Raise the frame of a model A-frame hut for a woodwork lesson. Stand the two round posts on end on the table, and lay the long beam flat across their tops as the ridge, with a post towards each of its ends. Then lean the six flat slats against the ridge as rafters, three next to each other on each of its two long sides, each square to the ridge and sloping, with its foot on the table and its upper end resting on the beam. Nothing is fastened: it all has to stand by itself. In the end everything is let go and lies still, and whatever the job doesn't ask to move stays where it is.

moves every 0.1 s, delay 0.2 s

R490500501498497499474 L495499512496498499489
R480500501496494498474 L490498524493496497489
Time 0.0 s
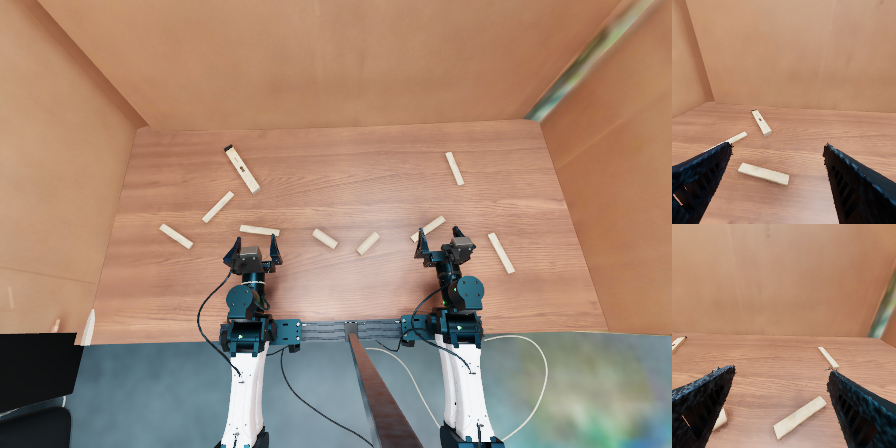C571 R562678310491505599600504508087 L439677306493507600600503507087

R471501502494492496489 L484503534487494496495
R471495503495493495500 L483497537488494494500
R471488504497494495500 L483491540490494494500
R483481505500497496500 L488488530494496494500
R482484505500497497500 L488489531495496494500
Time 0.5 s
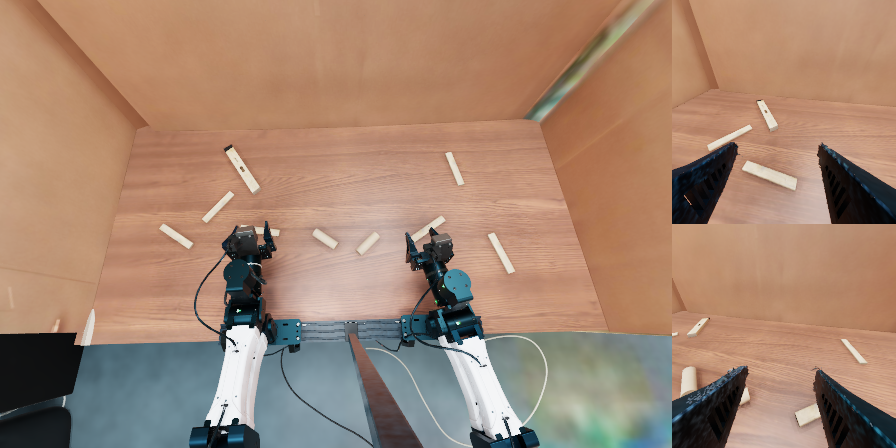C571 R551684309477516596597503523062 L434679315487520597599503513076

R476485506499495497500 L486491535494495494500
R467487506497492496500 L483490541492493494500
R477486507499496497500 L486492531494494495500
R477486507500496498500 L485493531495494495500
R473487508499494498500 L482493535494492495500
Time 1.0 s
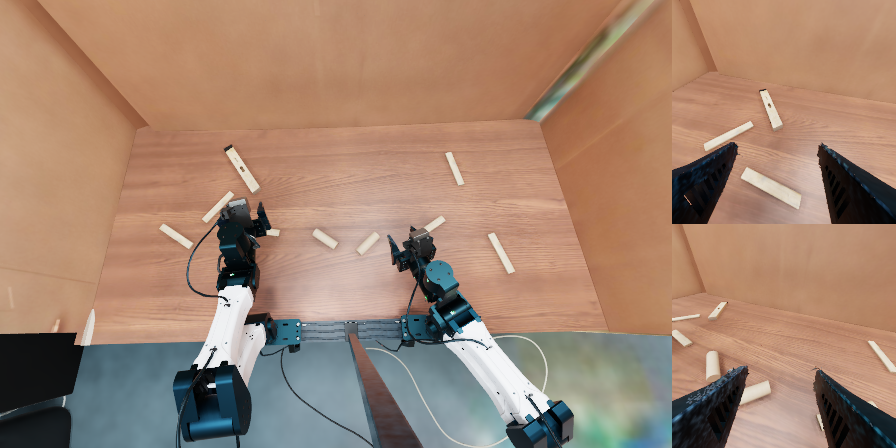C571 R537686309465528589593498537062 L429681330482539590598499519076

R466490508498491498500 L479496541491491494500
R473487508499494499500 L482494531494492495500
R471489507499493499500 L481494532495492496500
R466490507498491499500 L479497534494491496500
R461490508498489499500 L477500541492490495500
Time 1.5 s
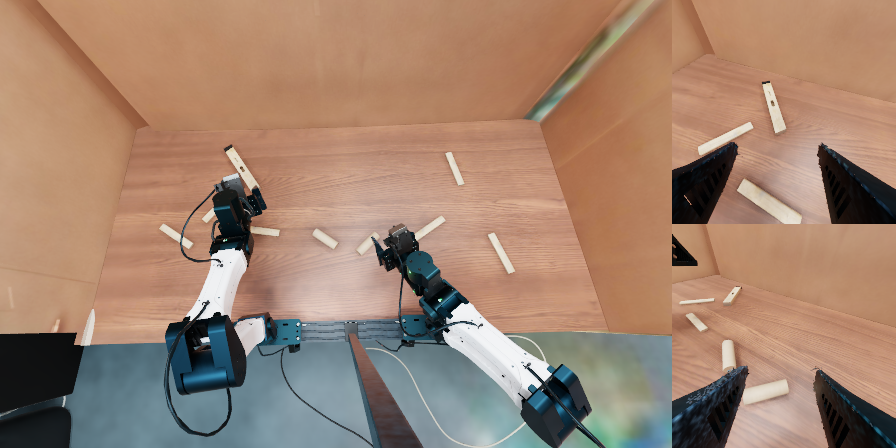C571 R526690310457539582588496548062 L424683343479553583596496526076

R468490507499491500500 L481498531494492496500
R467491506499490501500 L481497532495491496500
R462492507498489501500 L479498534493491496500
R456496507496487500500 L476501541492490496500
R464492506498489501500 L480501531495491497500
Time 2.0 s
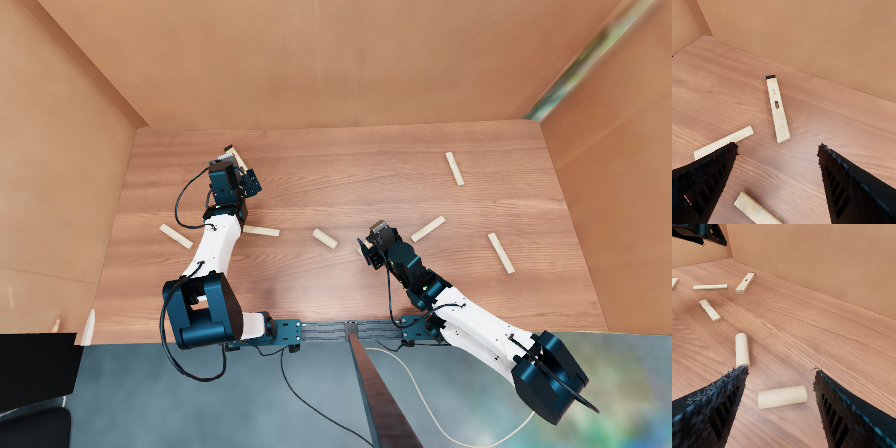C571 R517693311452547574582495557062 L419685355477564573594496533076

R464493506498489501500 L480502532495491497500
R460495506497488500500 L479504534492491496500
R455500506495486499500 L476506541491490496500
R464497504497489500500 L480505531495491497500
R468501503497489500500 L481506529496491497500
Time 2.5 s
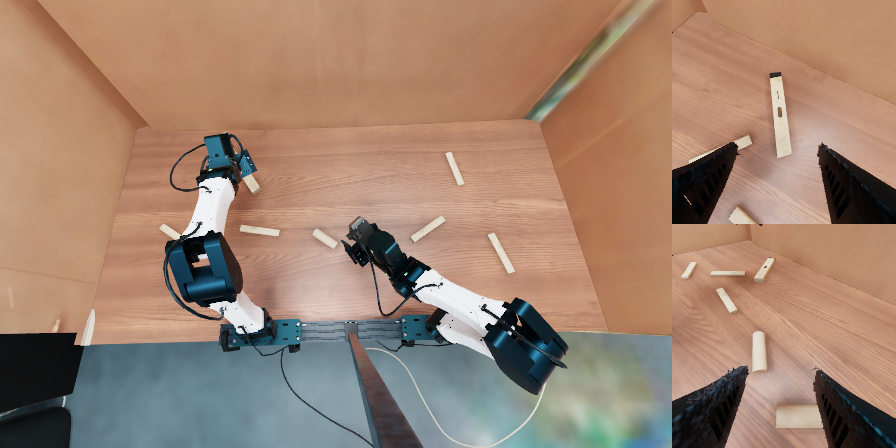C571 R502698312444557560572497569062 L412689370475577559591497542076

R469503503497490500500 L481507527494491497500
R469506504497490500500 L480508529495491498500
R472503503497491501500 L482510525496492498500
R475499504498492501500 L484508520497493499500
R480493504500494502500 L487504513499494499500
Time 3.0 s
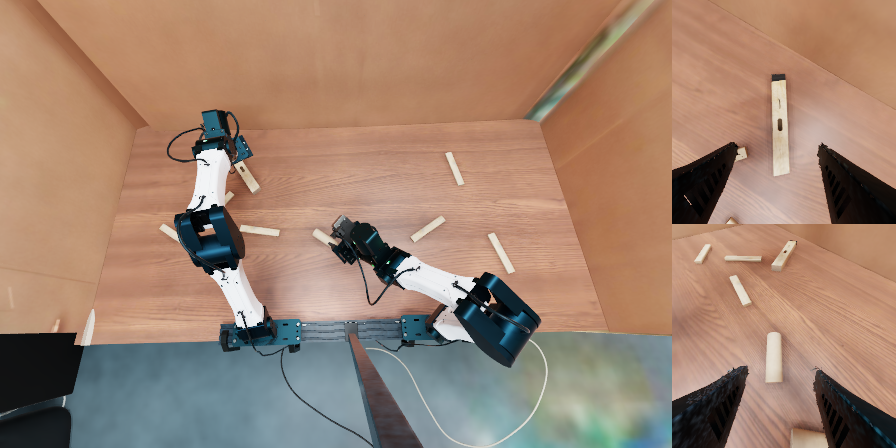C571 R493705312440564549563500577062 L407694381475585547587499549076

R484495503501495502500 L489505509500495500500
R486497503501496502500 L490507506500496500500
R487499503501497502500 L490510505499496500500
R486497505501497503500 L490513504498496500500
R486496505502497503500 L490512504499496500500
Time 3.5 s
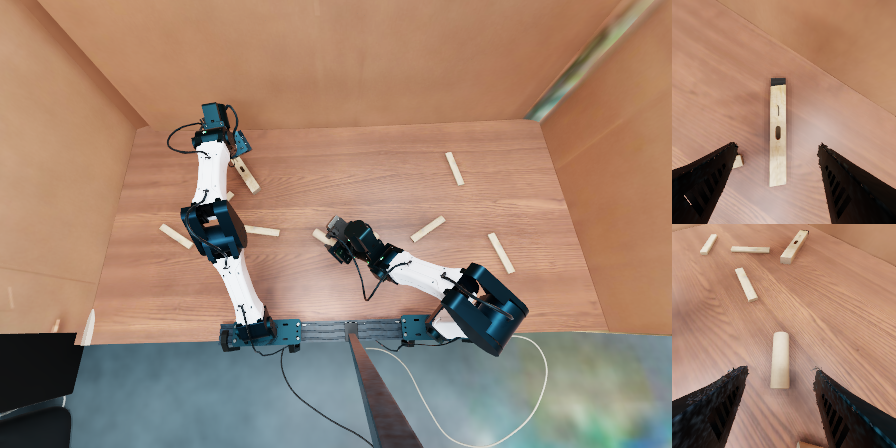C571 R490707312439566544559501580062 L405695385475586544586499552076

R487497505501498503500 L490511505499496500500
R487495505502498503500 L490509504499496500500
R488493505502498503500 L490507503500496500500
R488492505502498503500 L491505502500496501500
R489491505502498503500 L491504502500497501500
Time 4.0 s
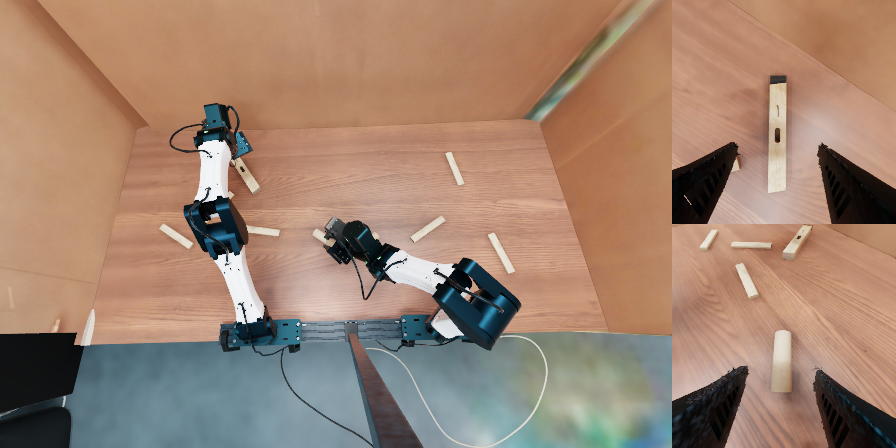C571 R489710312439567543558502581062 L405699386475587542585499552076

R489491505502498503500 L491504502500497501500
R489490505502499503500 L492504502
R489490505502499503500 L492503502
R491491504502499503500 L493503501
R495495503 L495502500
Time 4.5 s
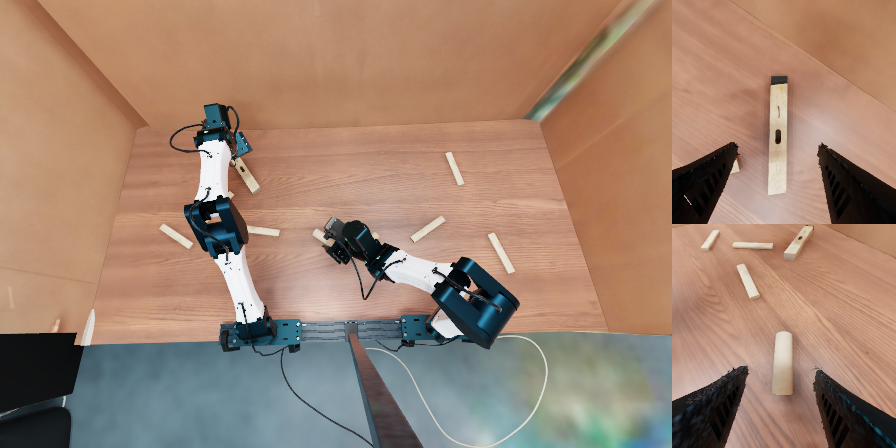C571 R488710312438566542558502582062 L404700387475587542585499553076

R498498501 L498501499
hold
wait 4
R500514500
R499525500
R502535497
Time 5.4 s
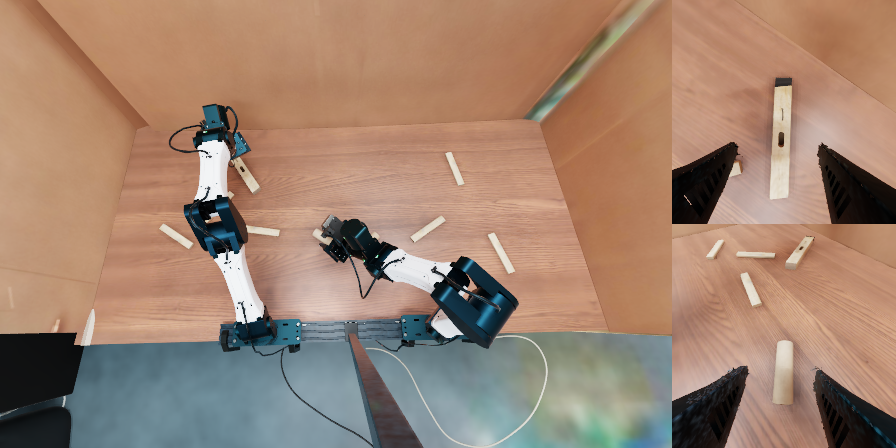C571 R485708314435563543557502582062 L402701387473587541584500555076

R507536493497501497500
R510534491497501496500
R510530491497501496500
R510527491497501496500
R511524492497501497500
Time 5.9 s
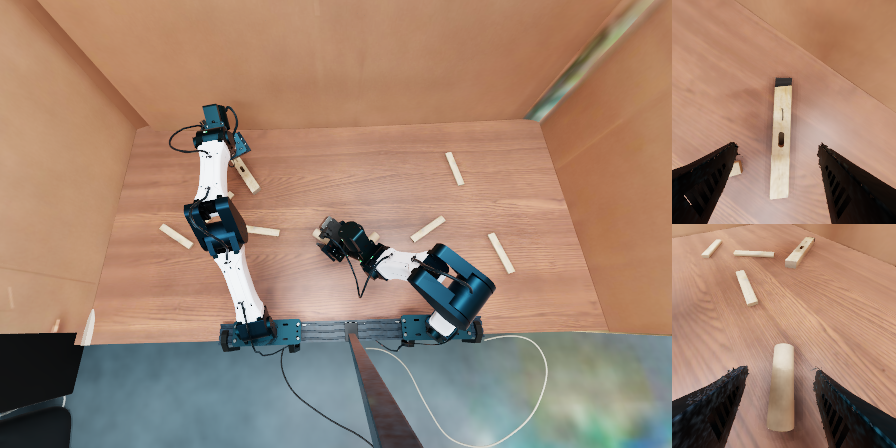C571 R483716316434561544557501582062 L402701387473587541584500555076

R511519492497501497500
R511519492497501496500
R511519492497501497500
R511521493497501497500
R511522492497501497500
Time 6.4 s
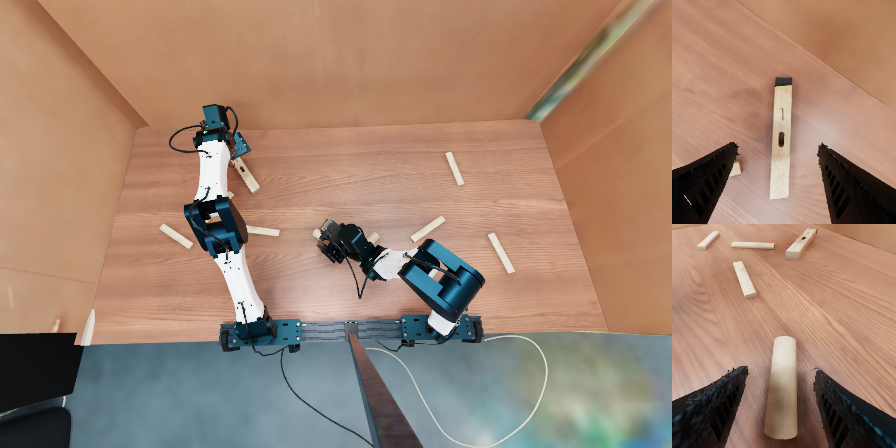C571 R483720315434561544556501583062 L402701387473587541584500555076

R511518492497501497500
R511515492497501496500 L500498501
R511512492497501497500 L500498501
R511511493497501497500 L500498501
R511512493497501497500 L500498501
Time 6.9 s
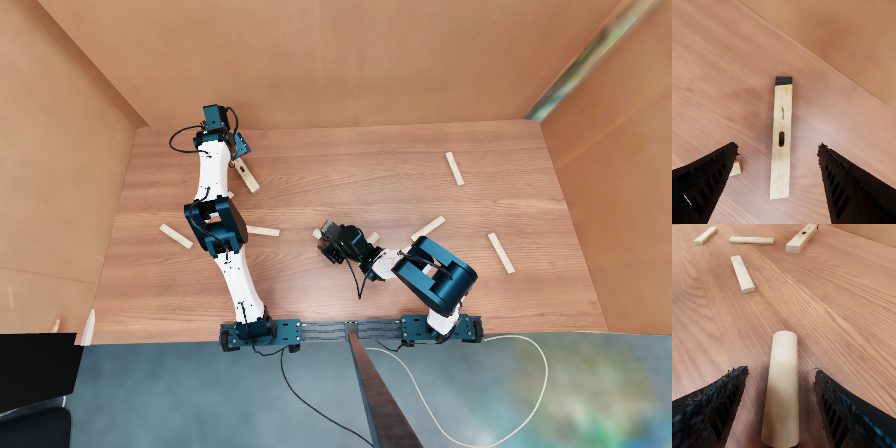C571 R483723315434561544556501583062 L402701386473587541584500555076

R511511493497501497500
R508509494498501498500 L500498501
R505506497 L500498501
R503503499 L500498501
R502501500 L500498501
L500498501
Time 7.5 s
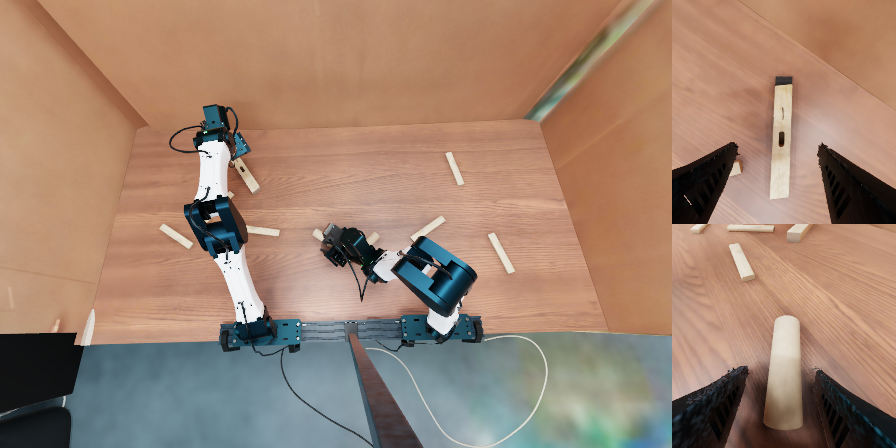C571 R485725313436564543556502583062 L402701386473587541584500555076

L500498501
L500498501
L500498501
L500498501
hold
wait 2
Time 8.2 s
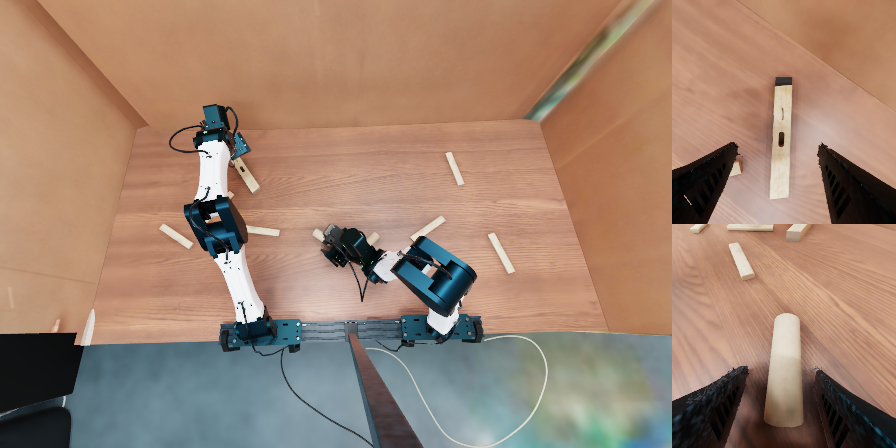C571 R485725313436564543557502582062 L402701387473587541584500555076

hold
hold
R500500500500500500460
R500500501500500500460
R500500500500500500461
R499500500500500500472
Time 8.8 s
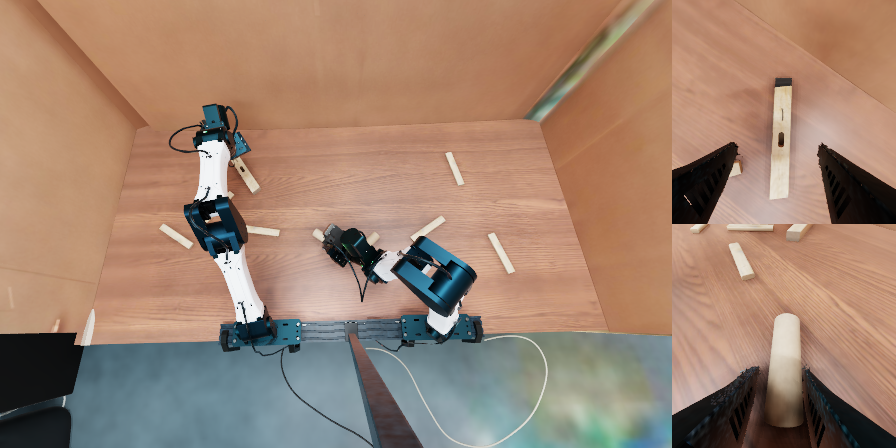C571 R485725313436564543557502582034 L402700387473587541584500555076

R499500500500500500472
R500500501500500500472
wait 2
R498491501501500501490
R496483503503500502490
R495467504502501503490
R495452506501503504490
R492451508497507505490
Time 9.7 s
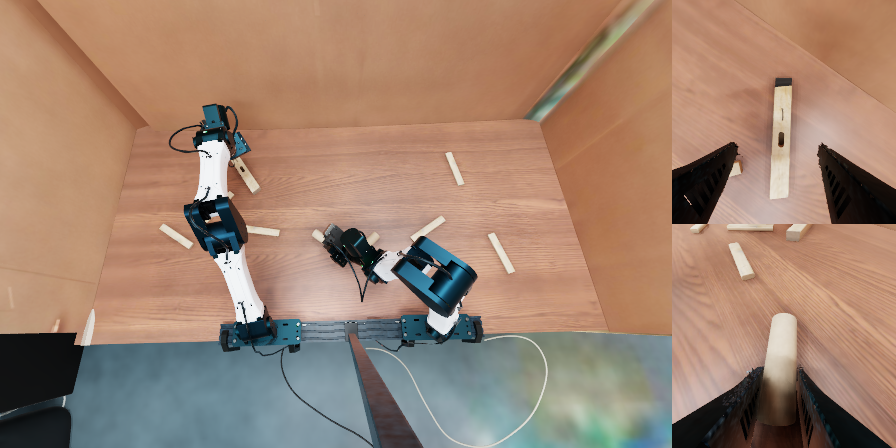C571 R485725313436564543557502582029 L402700387473587541584500555076

R488455512493511506490
R489466510488515505490
R491471509486517505490
R490471509485518505490
R490469510485519505490
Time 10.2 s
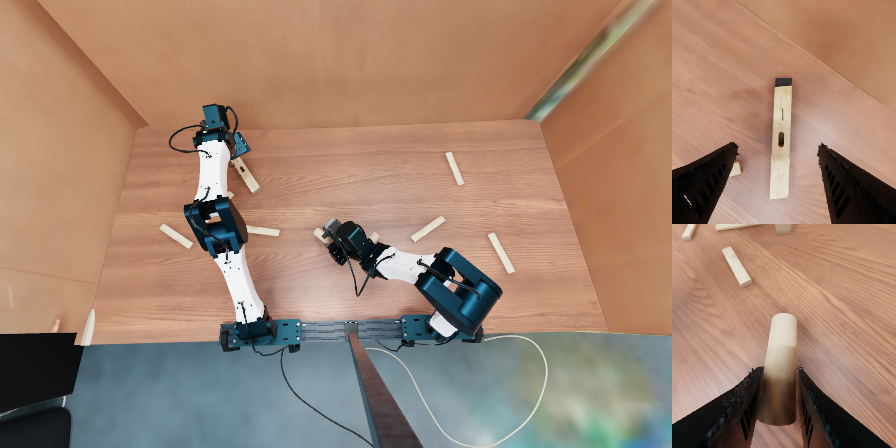C571 R487718311442572538564511576029 L402700387473587541584500555076

R489468510486519505490
R489469509486518505490
R489472508485518505490
R490475507484518505490
R490479506483518504490
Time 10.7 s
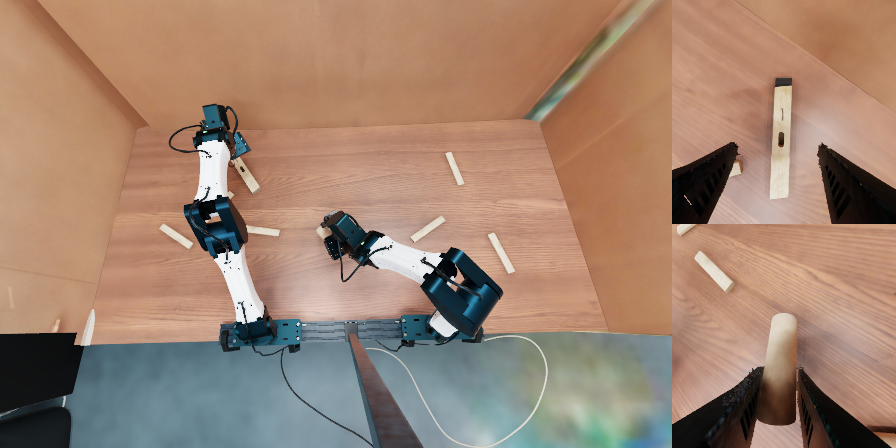C571 R487714311454584528581527552029 L402700387473587541584500555076

R491484504481518504490
R492486504480518503490
R493485504480518503490
R492484505480518504490
R491484504480518504490
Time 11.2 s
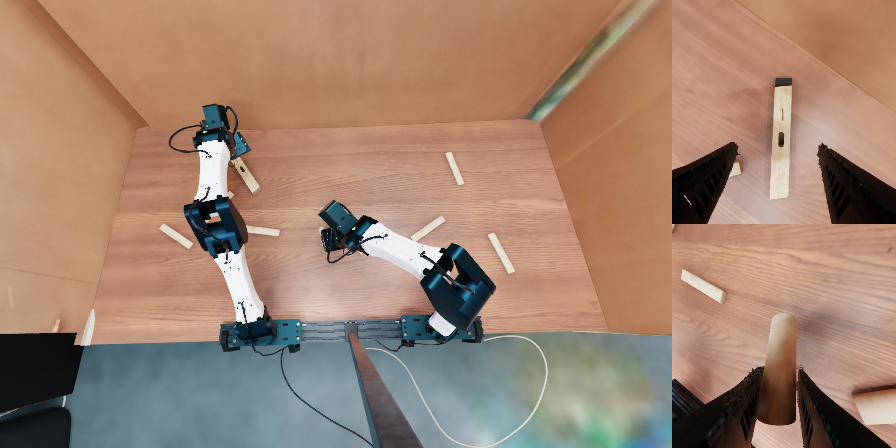C571 R487710310462591515591534525029 L402700387473587541584500555076

R492485504480518504490
R492486503480517503490
R492486502480517503490
R492485502480517503490
R492485502479518503490
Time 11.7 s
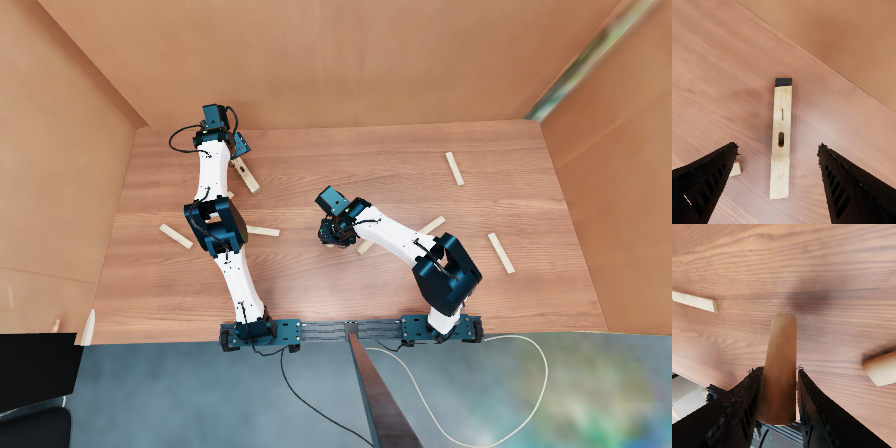C571 R487708309466594497594534494029 L402700387473587541584500555076

R492485502479518503490
R493486502479518503490
R493486501479517503490
R493486501479517502490
R492486501479517502490
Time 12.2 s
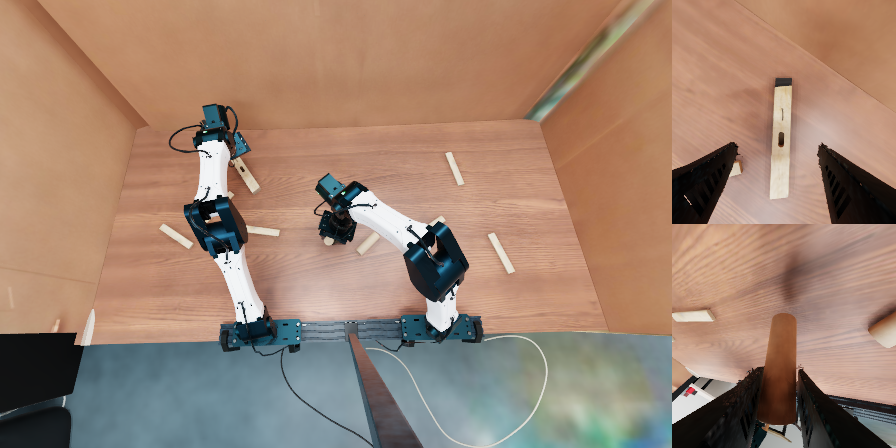C571 R486705309466592481590527467029 L402700387473587541584500555076

R492486500479518503490
R493486500479518503490
R494491500479517502490
R493496501480516502490
R493501501486511503490
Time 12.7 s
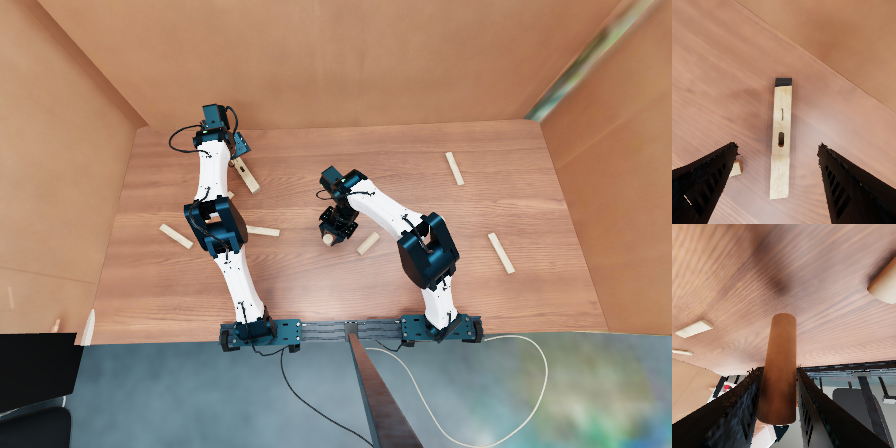C571 R486703308461584463580510441029 L402700387473587541584500555076

R494501501492507503490
R495500501496504503490
R497503501497503503490
R498506500497502502490
R500508499496502501490
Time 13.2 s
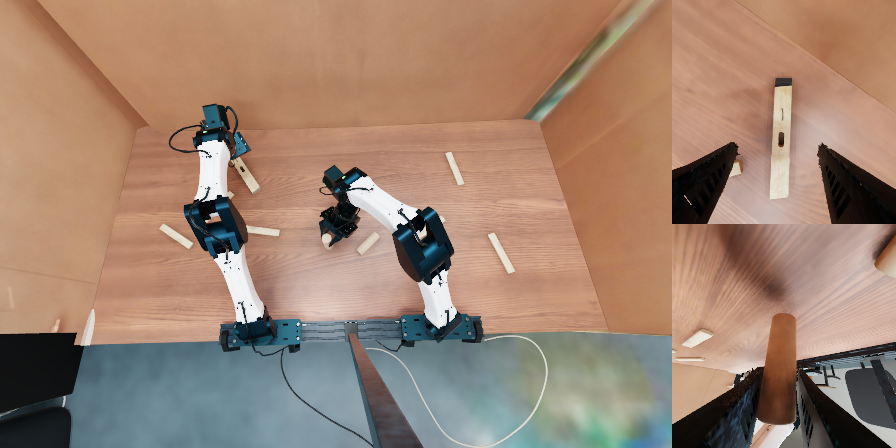C571 R485705308457579457573502432029 L402700387473587541584500555076

R500507499496502501490
R501504498496501501490
R501502498497501501490
R501501499497501502490
R501501499497501502490
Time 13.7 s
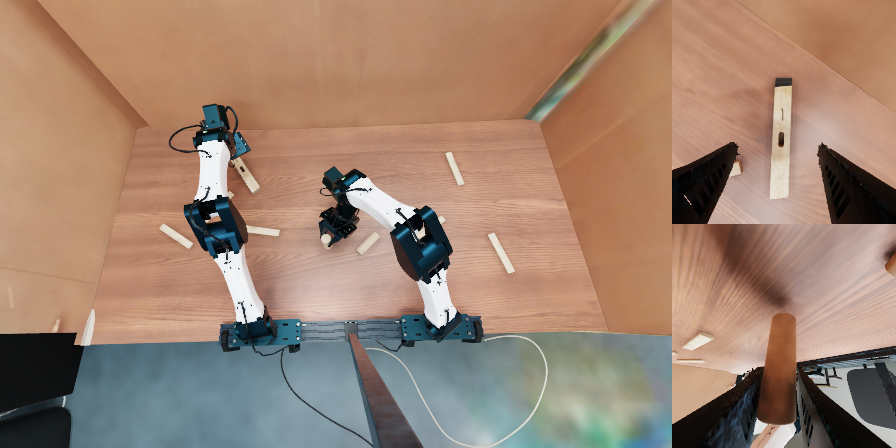C571 R484707308457579457572502431029 L402700387473587541584500555076

R500500499497501502490
hold
hold
hold
hold
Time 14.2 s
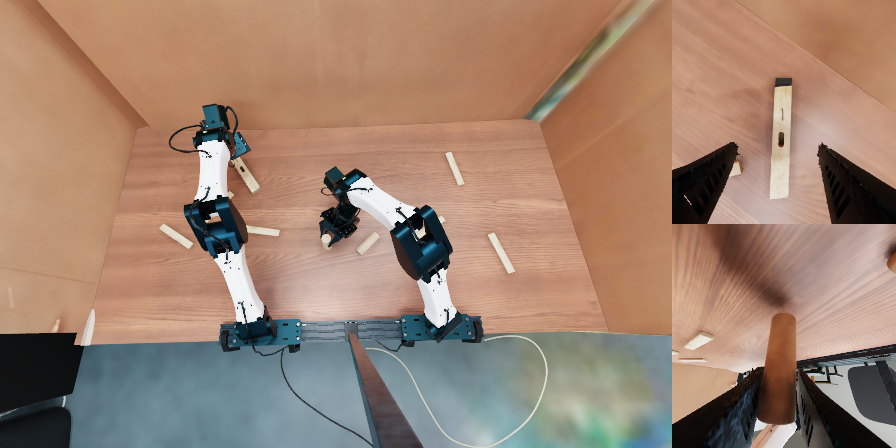C571 R484707308455578456571501430029 L402700387473587541584500555076

hold
hold
R502506501
R502510501
R502512502501500499490
R501510502
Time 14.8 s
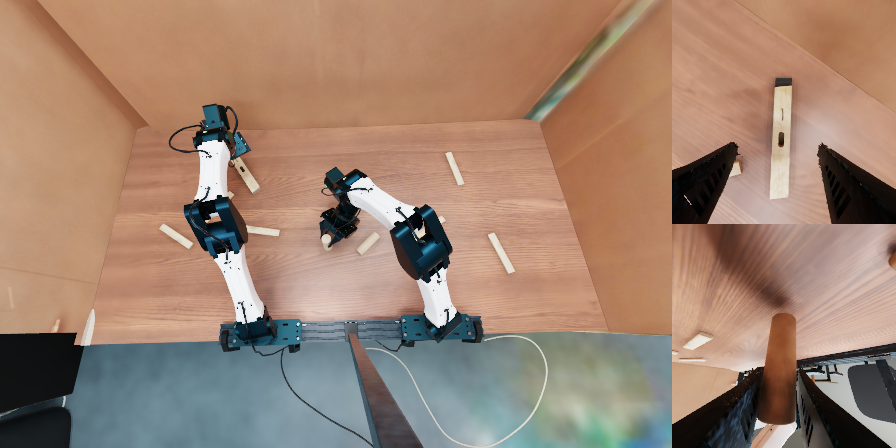C571 R485708308455577455571501430029 L402700387473587541584500555076

R501506502
R501506502
R501508502
R501510502
R501508501
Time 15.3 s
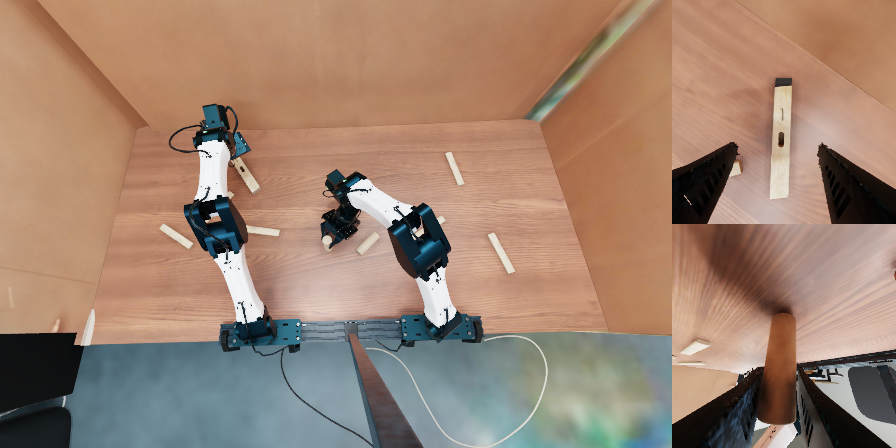C571 R485711308455577455571501430029 L402700387473587541584500555076

R501504501
R501503501
R501503501
R501503501
R501503501
R501503501
R501503501
R501503501
R501503501501499499540
R501503501501499499540
R501502501501499499536
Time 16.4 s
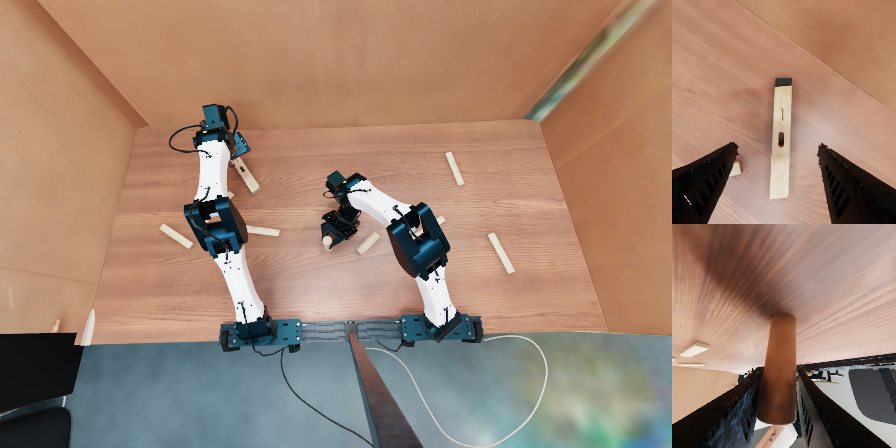C571 R485713308454577455571501430034 L402700387473587541584500555076

R500500500501500499508
hold
hold
R499497500
R499497500
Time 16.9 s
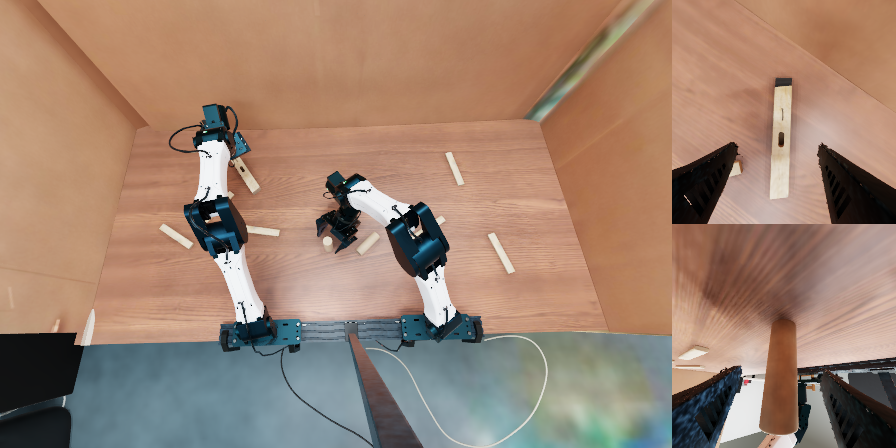C571 R485714308455578456571501430074 L402700387473587541584500555076

R499497500
R499497500
R505496506502501498500
R511495511505502497500
R520492521510503494500
R528488530513505492500
R526486528513504493500
R529479525514504493495
